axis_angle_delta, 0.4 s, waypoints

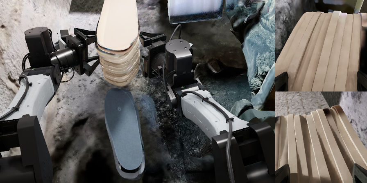R 509 11 220, 81 53 -24, -29 1 -96, 75. L 509 141 218, 64 -71 -29, 29 -12 95, 83. Camera 4 0 827, 50 3 -87, 2 -100 -2

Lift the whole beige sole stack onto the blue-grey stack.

right position: -12.1 3.3 3.7; rotation: 0.20 -0.25 0.95 10.8; gripper: 7.5
left position: -13.1 -4.4 4.1; rotation: -0.39 -0.44 -0.81 9.6; gripper: 8.3
